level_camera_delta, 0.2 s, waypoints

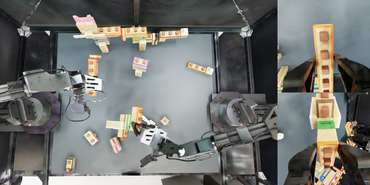R 2 689 -49, -69 64 34, -62 -76 17, 31. L -188 713 130, 9 99 14, -99 8 6, 31. Camera 850, 2 99 11, 100 -2 0

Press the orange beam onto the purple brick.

R500500500500500500469 L528474512496478495469
